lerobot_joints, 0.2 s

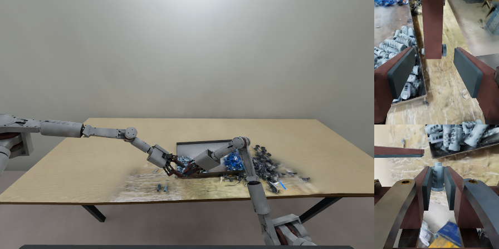R joints 128 -95 -101 -90 41 106 41, 501 -1 84, 9 63 -77, -12 -76 -64, 15. L joints -7 62 27 -99 -144 30 67, 503 26 94, -11 -76 -64, -99 15 0, 48. Torso joints 634. Base. Head 0 36. Camera 109 0 679, 81 0 -59, 0 -100 0
{"right_j1.pos": 128.0, "right_j2.pos": -95.1, "right_j3.pos": -101.0, "right_j4.pos": -89.9, "right_j5.pos": 41.5, "right_j6.pos": 106.4, "right_j7.pos": 40.9, "right_grip.pos": 19, "left_j1.pos": -7.4, "left_j2.pos": 61.6, "left_j3.pos": 27.1, "left_j4.pos": -99.2, "left_j5.pos": -143.7, "left_j6.pos": 29.6, "left_j7.pos": 67.2, "left_grip.pos": 61, "t1.pos": 633.6, "forward.pos": 0.0, "left.pos": 0.0, "turn_left.pos": 0.0, "pan.pos": 0.0, "tilt.pos": 36.0}

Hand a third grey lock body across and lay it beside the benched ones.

{"right_j1.pos": 128.0, "right_j2.pos": -95.1, "right_j3.pos": -101.0, "right_j4.pos": -89.9, "right_j5.pos": 41.5, "right_j6.pos": 106.4, "right_j7.pos": 40.9, "right_grip.pos": 0, "left_j1.pos": -6.8, "left_j2.pos": 62.8, "left_j3.pos": 27.3, "left_j4.pos": -98.6, "left_j5.pos": -143.7, "left_j6.pos": 28.8, "left_j7.pos": 67.1, "left_grip.pos": 63, "t1.pos": 633.6, "forward.pos": 0.0, "left.pos": 0.0, "turn_left.pos": 0.0, "pan.pos": 0.0, "tilt.pos": 35.9}
